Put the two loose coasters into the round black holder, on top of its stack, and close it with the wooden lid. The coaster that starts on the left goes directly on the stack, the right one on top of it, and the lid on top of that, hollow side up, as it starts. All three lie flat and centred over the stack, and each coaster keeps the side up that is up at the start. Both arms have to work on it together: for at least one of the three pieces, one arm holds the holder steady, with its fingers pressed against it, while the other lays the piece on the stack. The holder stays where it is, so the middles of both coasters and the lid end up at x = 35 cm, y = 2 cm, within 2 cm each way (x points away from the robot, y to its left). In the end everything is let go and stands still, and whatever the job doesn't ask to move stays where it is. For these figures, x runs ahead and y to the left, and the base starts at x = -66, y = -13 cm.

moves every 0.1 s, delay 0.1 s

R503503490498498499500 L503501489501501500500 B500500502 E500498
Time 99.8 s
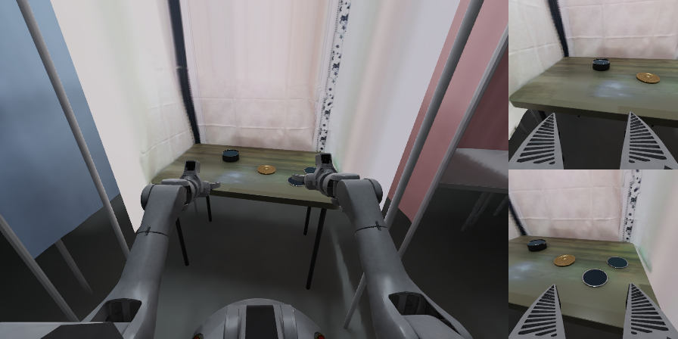C528 R555609446497541591600500504119e550591288 L444617442499546589600501500119e434593283 E500527

R506506481495496498500 L505504478
R511513466491494497500 L509511461502502500500
R515517455489492497500 L512514449503503499500
R520520449488491496500 L514517442503504499500
R521520448488491495500 L515517441503504499500
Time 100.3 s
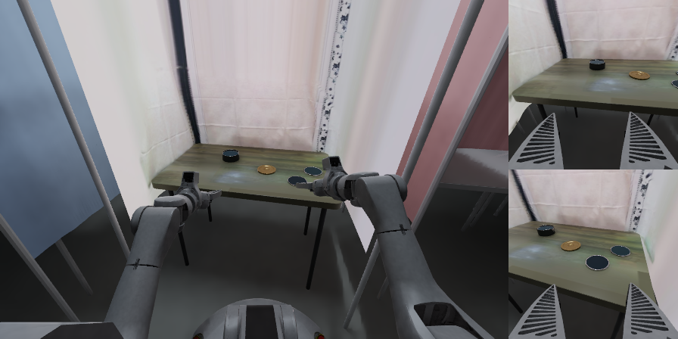C528 R558614429487554583599497517119e562593284 L448619424503541591600501496119e434598265 E500527

R522520448488491495500 L515517440503503499500
R522519448487491495500 L515517440503503499500
R522519448487491495500 L514517440503504499500
R527519448487492493500 L514517440503504499500
R531520441485491492500e583460481 L514516441502503500500
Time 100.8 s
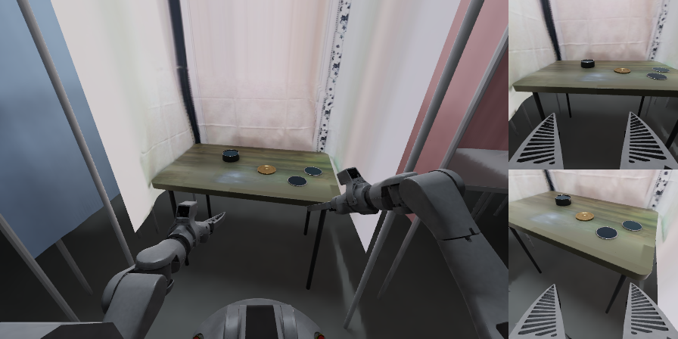C528 R563622406477569569594497534119e589589277 L455625396509535593600500490119e433598234 E500527

R535522436484490491500e574457478 L514515442502503500500
R536521439485490491500e559458477 L509512455502503500500
R530519446487491493500 L507511466
R522517451489491495500 L504506482
R519517452489491495500e534458480 L501502493
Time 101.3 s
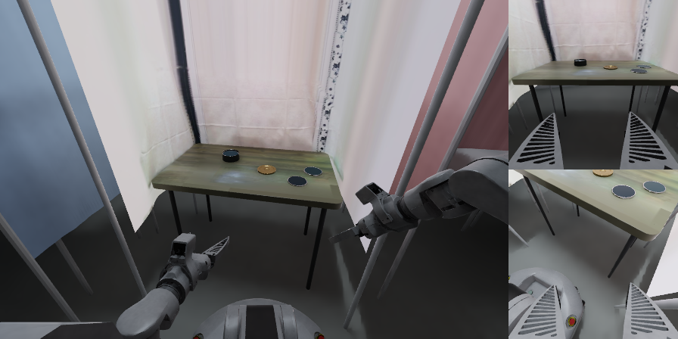C528 R576631377475585545586498551119e615572269 L461630377513532594599500486119e432592214 E500527

R515513462491493496500e527462485
R515511472493495496500
R507507485496497498500
R503503495
R501502499
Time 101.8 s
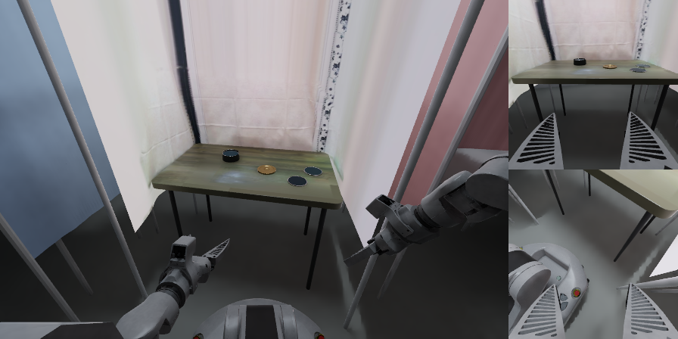C528 R580635365475590535582500558119e624560265 L461630377513532594599500486119e431591213 E500527

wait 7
B504502498
B509504497
B514505496
B517507496
B519508495
B520509495
B520509495
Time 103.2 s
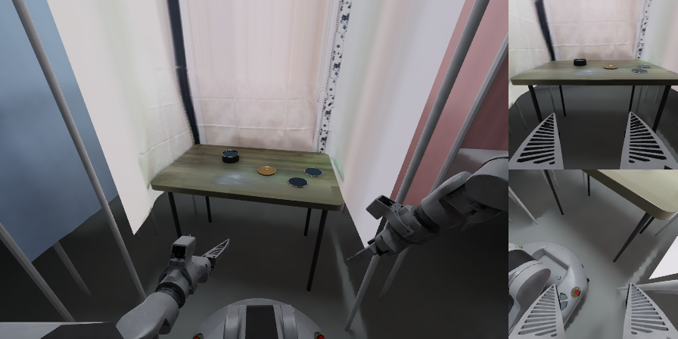C528 R580635365476591535582500558119e624560264 L460630377513532594599500487119e432591213 E500527

B520509495
B520509495
B520509495
B520509495
B520509495
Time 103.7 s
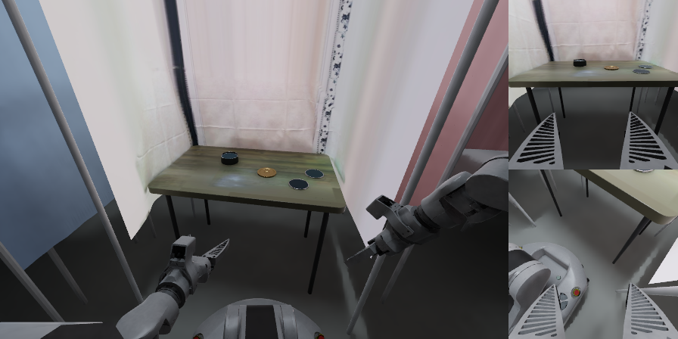C528 R580635365476591535582500558119e624560264 L460630377513532594599500487119e432591213 E500527

B520509495
B520509495
B520509495
B520509495
B520509495
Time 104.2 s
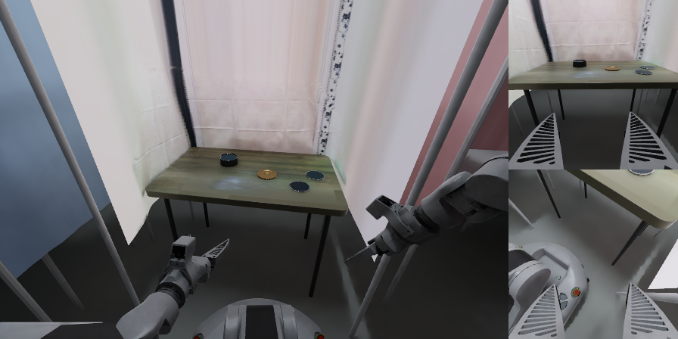C528 R580635365476591535582500558119e624560264 L460630377513532594599500487119e432591213 E500527

B520509494
B520509494
B519509495
B519509495
B519509495
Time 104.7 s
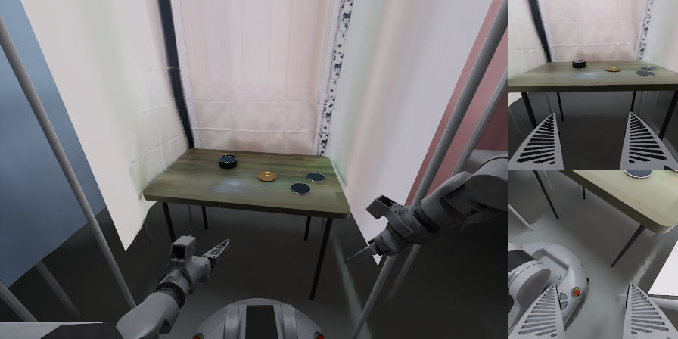C528 R580635365476591535582500558119e624560264 L460630377513532594599500487119e431591213 E500527

B520509495
B520509495
B520509495
B520509495
B520509495
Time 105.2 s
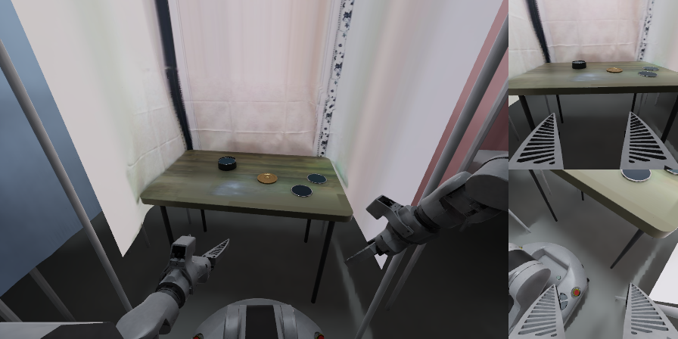C528 R580635365476591535582500558119e624560264 L460630377513532594599500487119e432591213 E500527

B520509494
B520509494
B520509495
B520509495
B520509495
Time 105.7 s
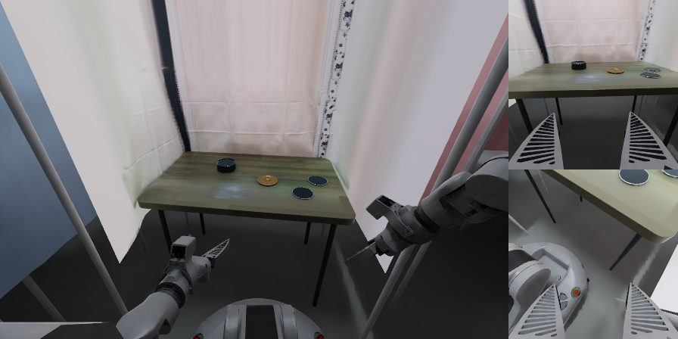C528 R580635365476591535582500558119e624560264 L460630377513532594599500487119e431591213 E500527

B520509495
B520510495
B520510495
B520510495
B520509495
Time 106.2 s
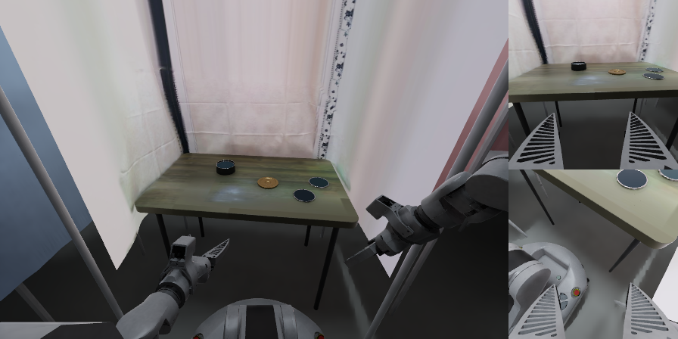C528 R580635365476591535582500558119e624560264 L460630377513532594599500487119e432591213 E500527

B520509495
B520509495
B520509495
B520509494
B520509494
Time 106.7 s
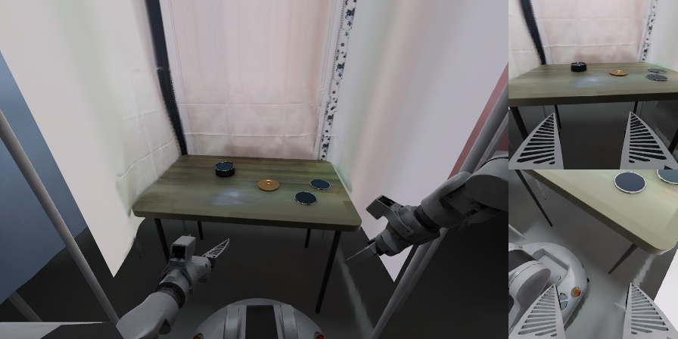C528 R580635365476591535582500558119e624560264 L460630377513532594599500487119e432591212 E500527

B519509494
B519509495
B519509495
B520509495
B520509495
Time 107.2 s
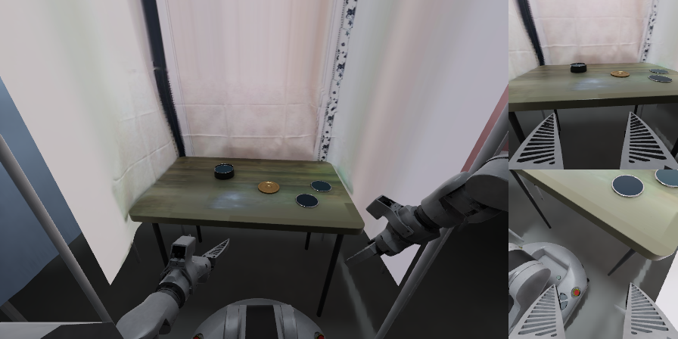C528 R580635365476591535582500558119e624560264 L460630377513532594599500487119e432591213 E500527

B520509495
B520509495
B520509495
B520509495
B520509495
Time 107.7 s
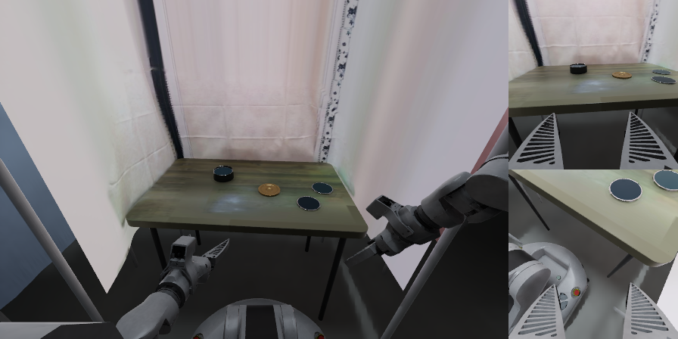C528 R580635365476591535582500558119e624560264 L460630377513532594599500487119e432591213 E500527

B520510495
B520510495
B520510495
B519509495
B519509495
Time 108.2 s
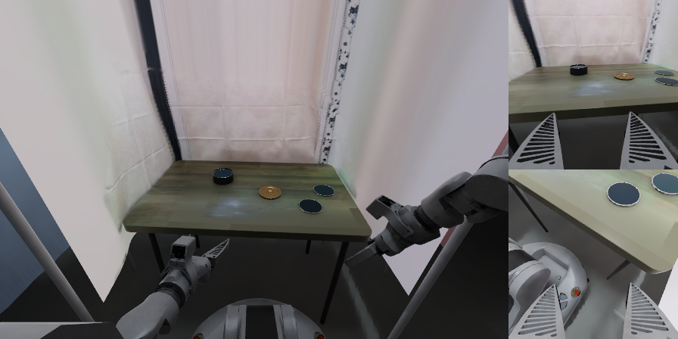C528 R580635365476591535582500558119e624560264 L460630377513532594599500487119e432591212 E500527

B519509495
B520509495
B520509494
B520509494
B520509495
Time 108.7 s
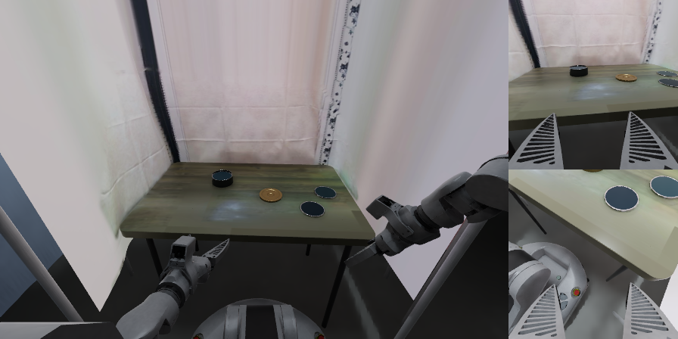C528 R580635365476591535582500558119e624560264 L460630377513532594599500487119e432591212 E500527

B520509495
B520509495
B520509495
B520509495
B520510495
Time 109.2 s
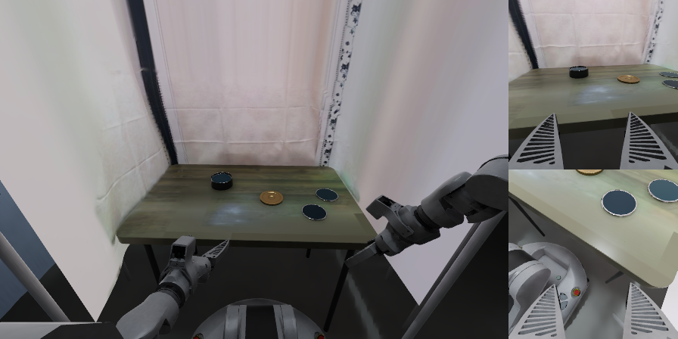C528 R580635365476591535582500558119e624560264 L460630377513532594599500487119e431591213 E500527

B520510495
B520510495
B519509495
B519509494
B519509494
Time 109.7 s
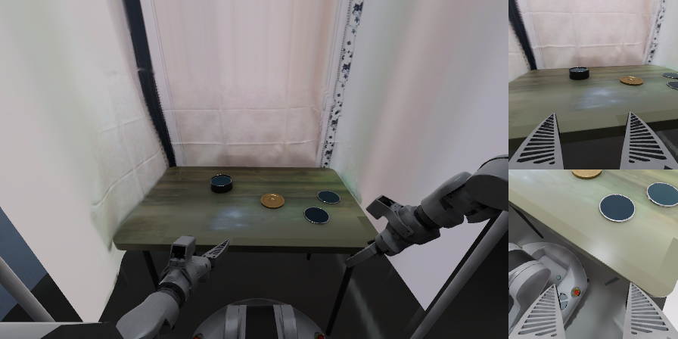C528 R580635365476591535582500558119e624560264 L460630377513532594599500487119e432591213 E500527

B520509495
B520509495
B520509495
B520509495
B520509495
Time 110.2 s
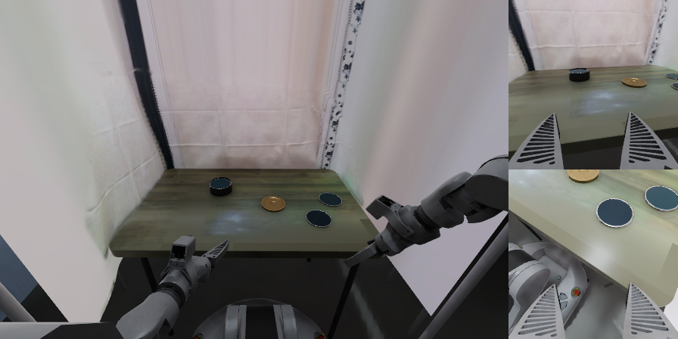C528 R580635365476591535582500558119e624560264 L460630377513532594599500487119e432591213 E500527

B520510495
B520510495
B519510495
B519509495
B519509495
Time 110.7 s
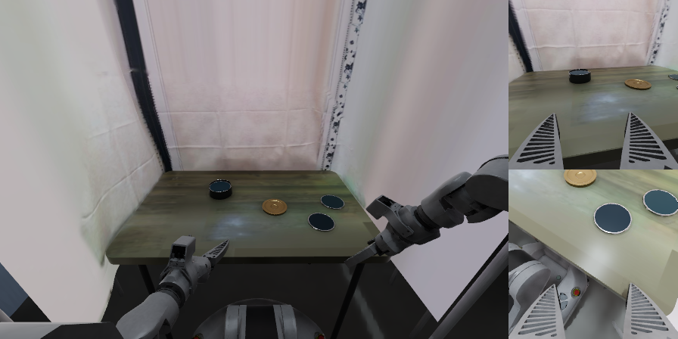C528 R580635365476591535582500558119e624560264 L460630377513532594599500487119e432591213 E500527

B519509495
B520509495
B520509494
B520509494
B520509495
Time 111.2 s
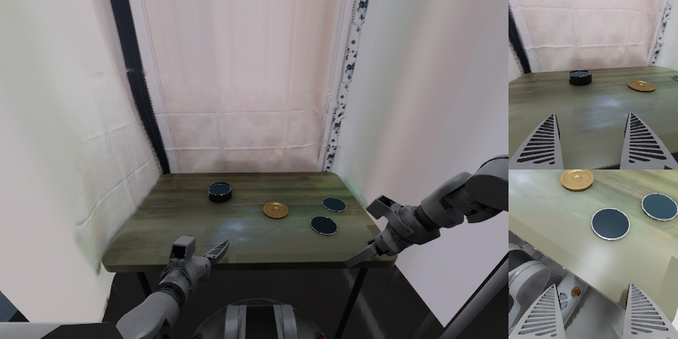C528 R580635365476591535582500558119e624560264 L460630377513532594599500487119e432591212 E500527

B520510495
B520510495
B520510495
B520509495
B519509495
